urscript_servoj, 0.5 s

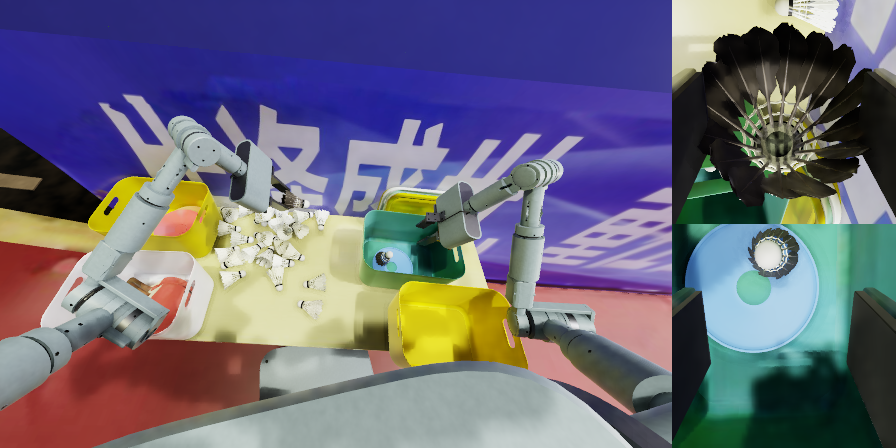R joints 134 -66 -83 -108 43 125 -61, 454 -374 258, 17 24 -96, 95 -29 10, 51. L joints -144 -95 134 -93 -34 95 -135, 607 30 308, 15 -45 -88, 96 -15 24, 54. Base. Head -11 58. Camera 170 -13 850, 51 -15 -85, -18 -98 6
servoj([2.3452, -1.1440, -1.4477, -1.8859, 0.7516, 2.1815, -1.0698]) # right
rq_move(108) # right
servoj([-2.5219, -1.6656, 2.3426, -1.6239, -0.5922, 1.6545, -2.3535]) # left
rq_move(98) # left
set_base([0.000, 0.000, 0.0000])
set_head([-0.1927, 1.0126])

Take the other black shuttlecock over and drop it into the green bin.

rq_move(109) # right
servoj([-2.6022, -1.7344, 2.4243, -1.6439, -0.5855, 1.6972, -2.4256]) # left
rq_move(100) # left
set_base([0.000, 0.000, -0.0003])
set_head([-0.1921, 1.0106])
